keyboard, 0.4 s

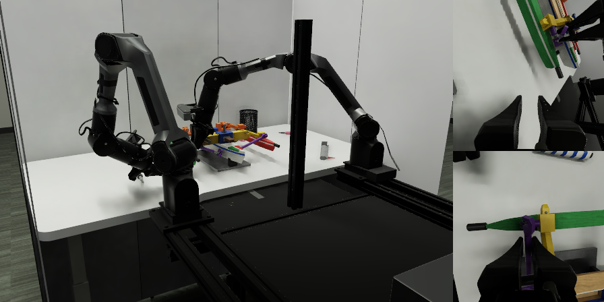R -102 356 1236, -29 96 0, -44 -13 89, 9. L -183 393 1103, 64 54 55, 68 -73 -7, 19. Camera 453, 0 29 96, 100 1 0

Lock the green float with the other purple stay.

R> d6 f3 w3 x4
